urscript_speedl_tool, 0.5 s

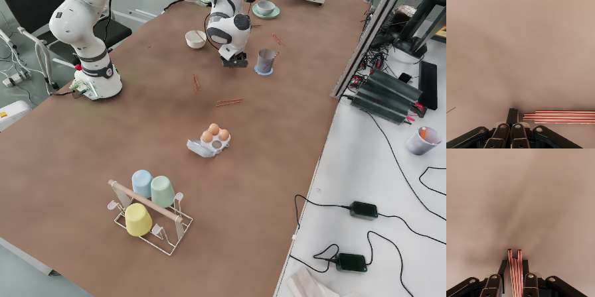R 98 857 1165, -4 90 44, -100 -1 -7, 22. L 90 859 1292, 0 100 5, 6 5 -100, 0. Camera 871, 5 82 58, 100 -6 0

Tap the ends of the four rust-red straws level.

speedl(in_tool([0.000, 0.000, 0.000, 0.00, 0.00, 0.00]), a=5) # right
rq_move(190) # right
speedl(in_tool([0.001, 0.002, -0.002, -0.01, 0.00, 0.00]), a=5) # left
rq_move(138) # left
